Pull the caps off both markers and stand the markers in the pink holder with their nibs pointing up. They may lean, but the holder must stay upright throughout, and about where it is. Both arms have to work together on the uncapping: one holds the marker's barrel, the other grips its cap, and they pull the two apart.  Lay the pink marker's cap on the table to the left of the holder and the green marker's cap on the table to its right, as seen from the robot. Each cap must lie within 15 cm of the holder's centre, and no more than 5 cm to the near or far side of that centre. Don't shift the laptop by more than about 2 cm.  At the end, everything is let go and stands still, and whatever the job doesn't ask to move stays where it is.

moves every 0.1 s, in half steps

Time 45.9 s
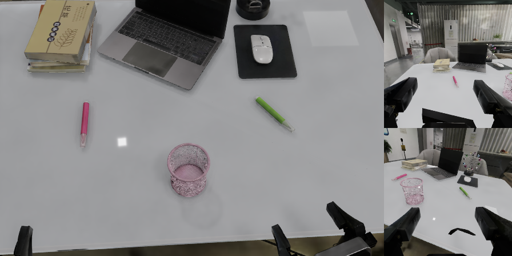C559 R550656300469521593593489534089 L423644293503494600600510497089

R496500502494498498500 L501504508488500499500
R492500505488496497500 L505508518476502498500
R481500513478492494500 L509516537454504496500
R473488518475490492500 L512514551440504495500
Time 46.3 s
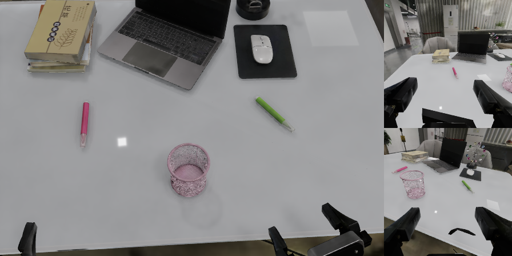C559 R548660301468532589592490537089 L423648296504512599599509495089

R456474527473484492489 L517520566432504493483
R443466536475482492489 L522526574429504490483
R428466545475478492485 L526532582427502488478
R418466550476478494490 L529534589427500488485
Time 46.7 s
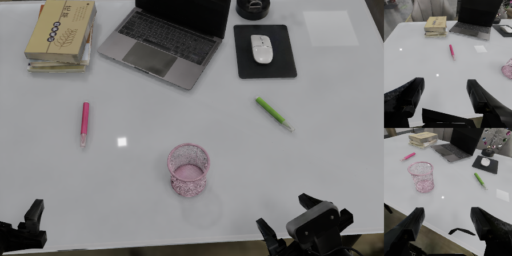C559 R540659305461551577587492549072 L426654308506552585600503491063

R407464557482478497489 L531540597429496490479
R399462560486480499493 L530544601430496495485
R393460562492482501500 L532550607434492497487
R391460564494484504500 L532552609438490497494
